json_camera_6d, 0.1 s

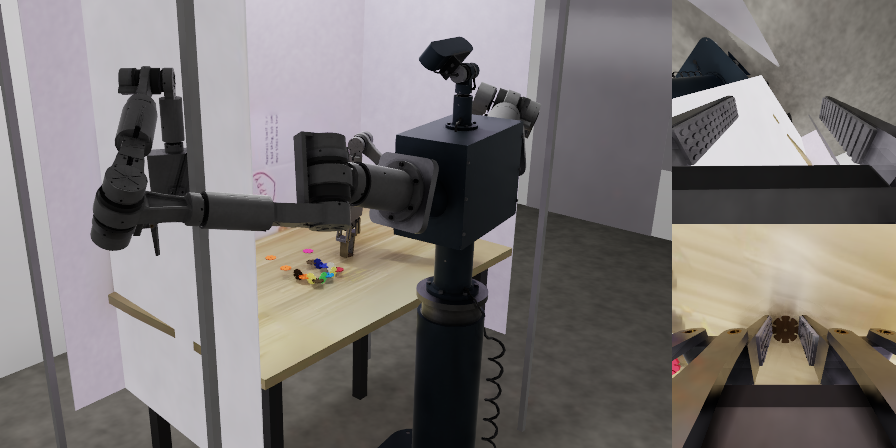R 33 78 2186, -8 93 37, 45 -30 84, 29. L -294 53 1399, 0 94 35, -97 7 -21, 81. Camera 840, 0 -94 -34
{"right": {"position": [0.033, 0.078, 2.186], "rotation": [-0.888, -0.232, 0.397, 0.454, -0.298, 0.840], "gripper": 0.029}, "left": {"position": [-0.294, 0.053, 1.399], "rotation": [0.223, 0.342, -0.913, -0.975, 0.074, -0.210], "gripper": 0.081}}

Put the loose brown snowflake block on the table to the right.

{"right": {"position": [0.034, 0.079, 2.186], "rotation": [-0.885, -0.239, 0.399, 0.458, -0.303, 0.836], "gripper": 0.027}, "left": {"position": [-0.294, 0.053, 1.399], "rotation": [0.222, 0.342, -0.913, -0.975, 0.074, -0.210], "gripper": 0.081}}
